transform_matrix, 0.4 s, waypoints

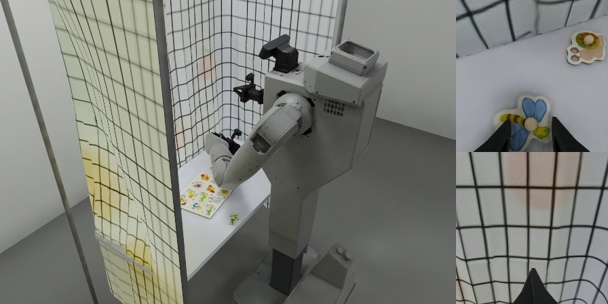R 508 -241 409, 100 2 -2, 2 -100 0, 0. L 487 -263 31, -30 -74 -61, -93 37 1, 36. Camera -586 1283 1305, 49 -66 -56, -80 -60 0
right matrix: 0.023 0.024 0.999 0.508 0.002 -1.000 0.024 -0.241 1.000 0.001 -0.023 0.409; gripper: 0.000
left matrix: -0.216 -0.929 -0.299 0.487 -0.565 0.369 -0.738 -0.263 0.796 0.010 -0.605 0.031; gripper: 0.036

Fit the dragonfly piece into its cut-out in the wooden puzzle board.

left matrix: -0.218 -0.931 -0.291 0.488 -0.569 0.364 -0.738 -0.275 0.793 0.005 -0.609 0.024
